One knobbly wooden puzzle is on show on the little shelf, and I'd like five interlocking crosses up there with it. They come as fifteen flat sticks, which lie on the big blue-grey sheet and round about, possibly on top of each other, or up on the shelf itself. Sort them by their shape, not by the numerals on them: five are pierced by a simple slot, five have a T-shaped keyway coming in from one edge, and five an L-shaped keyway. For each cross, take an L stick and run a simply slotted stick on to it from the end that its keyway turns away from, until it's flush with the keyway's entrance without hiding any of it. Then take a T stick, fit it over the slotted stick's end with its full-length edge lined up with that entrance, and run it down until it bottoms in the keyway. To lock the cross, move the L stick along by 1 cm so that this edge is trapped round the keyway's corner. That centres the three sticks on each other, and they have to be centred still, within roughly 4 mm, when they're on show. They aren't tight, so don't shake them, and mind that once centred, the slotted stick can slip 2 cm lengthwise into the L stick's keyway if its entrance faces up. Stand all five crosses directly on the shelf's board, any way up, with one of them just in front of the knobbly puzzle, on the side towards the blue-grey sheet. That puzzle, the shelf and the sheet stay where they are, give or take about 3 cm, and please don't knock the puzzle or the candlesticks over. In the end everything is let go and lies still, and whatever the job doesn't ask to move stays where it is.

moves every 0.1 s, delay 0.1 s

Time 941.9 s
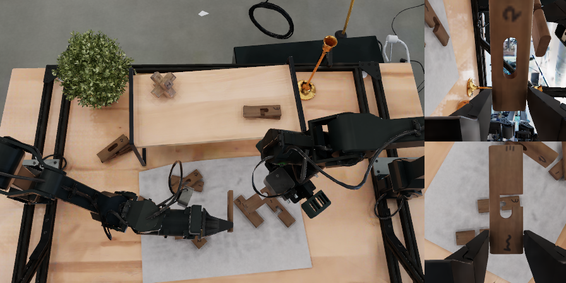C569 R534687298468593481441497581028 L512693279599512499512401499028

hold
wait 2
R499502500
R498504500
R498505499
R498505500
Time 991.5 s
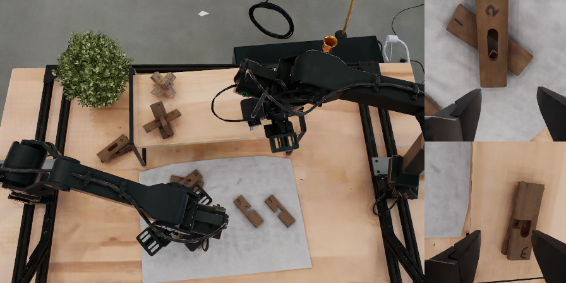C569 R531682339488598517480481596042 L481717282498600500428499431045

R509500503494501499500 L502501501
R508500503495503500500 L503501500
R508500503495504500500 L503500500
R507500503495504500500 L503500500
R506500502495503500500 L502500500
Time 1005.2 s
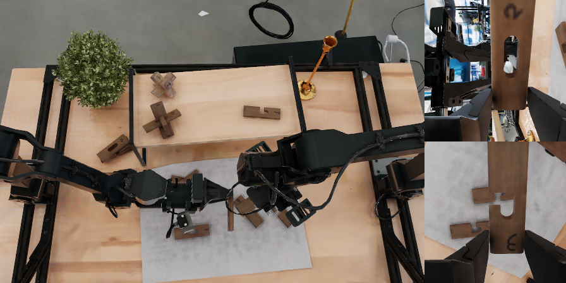C569 R531694297484598493442496581028 L512692295599513504487599499028

R499505499
R498502500
R498500500
R498500500
R497500501
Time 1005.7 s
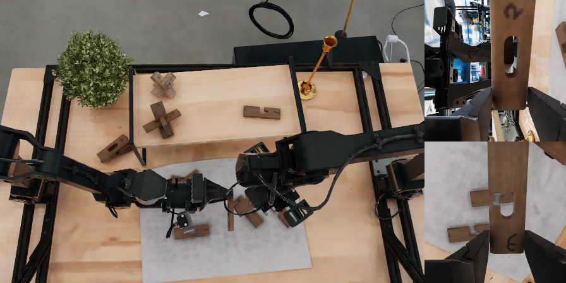C569 R530695297483598493442496582028 L512692295599513504487599499028

R497500501
R497499501
R499499499499503500490
R501500496499507500490
R502500495499510500490
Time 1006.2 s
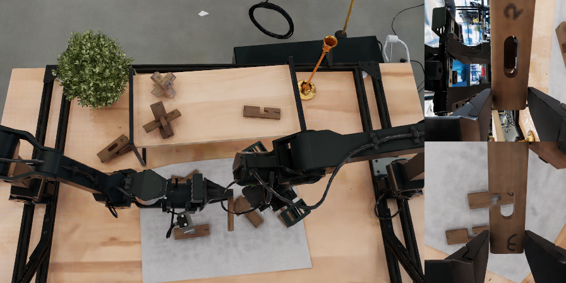C569 R529695297483598493444496583028 L512692295599513504487599499028

R502500495499510500490
R501500498499506500490
R501501497499505500490
R501501496499507500490
R501500495499509500490
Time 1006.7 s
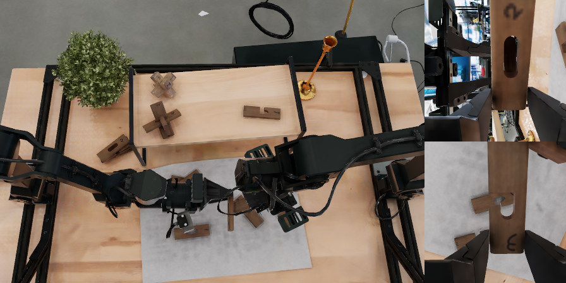C569 R530695295482598494456498590028 L512692295599513504487599499028

R501500495499510499490
R501500496499507500490
R500499497499506500490
R500500496499507500490
R500500495499508500490
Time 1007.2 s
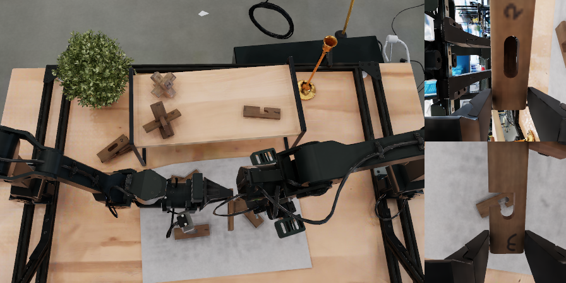C569 R530695293481598495469499595028 L512692295599513504487599499028

R500500495499509500490
R500499496499507500490
R500500496499507500490
R499500495499507500490
R499500495499508500490
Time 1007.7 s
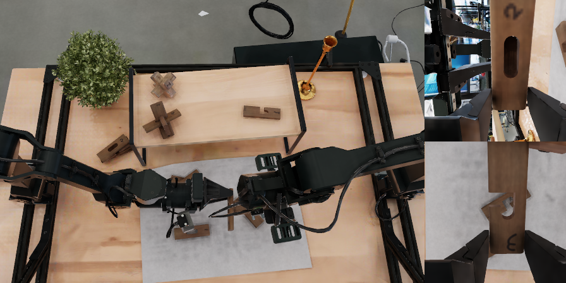C569 R530695291481598496482501598028 L512692295599513504487599499028

R499500496499508500490
R499499495499507500490
R499500497500505499490
R498500498500504500490
R497500497500504500490
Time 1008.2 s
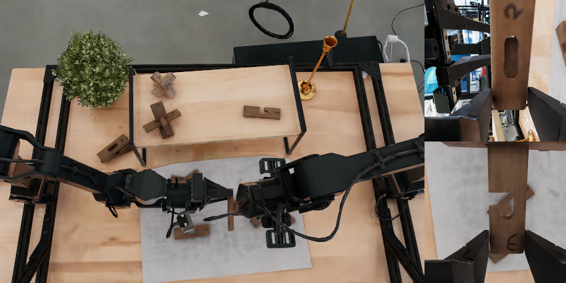C569 R530695288481598497493502600028 L512692295599513504488599499028

R497500497500504500490
R497499497499504500490
R496499498
R495499499
R495500499
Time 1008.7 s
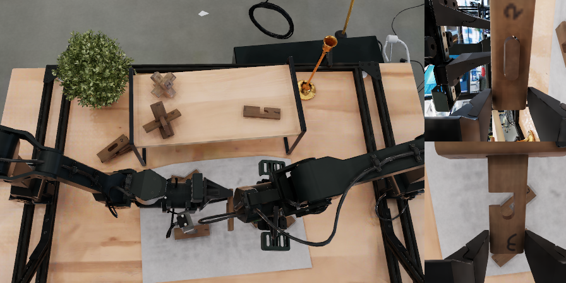C569 R528695287480598498499502600028 L512692295599513504488599499028

R496500499
R497500499
R497499500
R496499500
R495499500
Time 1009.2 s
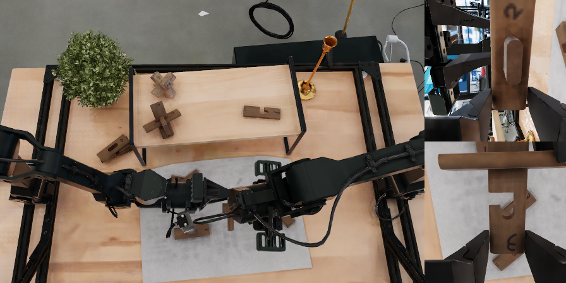C569 R526695287480598498500502600028 L512692295599512504488599499028

R495499500
R496499500
R495500500
R495499499
R496499499
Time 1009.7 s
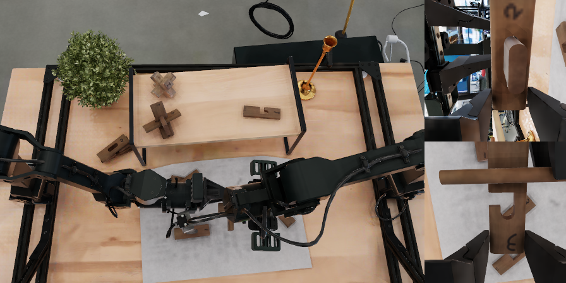C569 R523694287480598498500502600028 L512692295599512504488599499028

R497499500
R496499500
R497500500
hold
hold
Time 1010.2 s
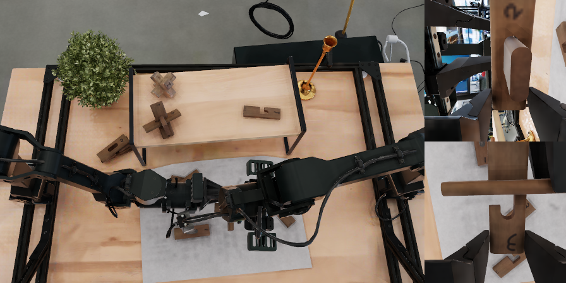C569 R522694287480598498500502600028 L512692295599512504488599499028

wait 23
R501500500
hold
hold
hold
L500500499500500500519
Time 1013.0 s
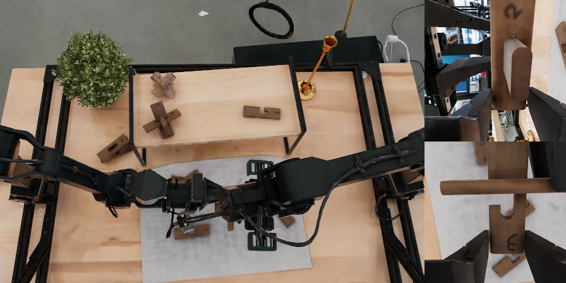C569 R522695287481598498499502600028 L512692295599513504487599499028

L500500500500500500519
L500499500500500500516
hold
hold
hold
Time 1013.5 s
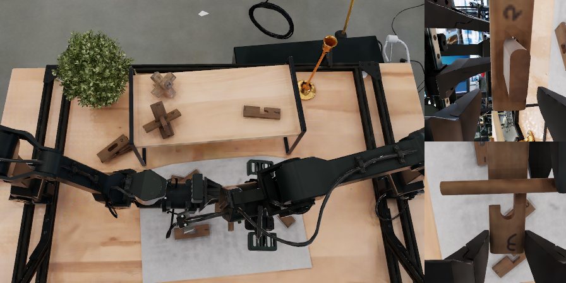C569 R522694287480598498499502600028 L512692295599513504487599499045

hold
L494499500
L488499500
L487499500
L487499500
L486499500
L485499500
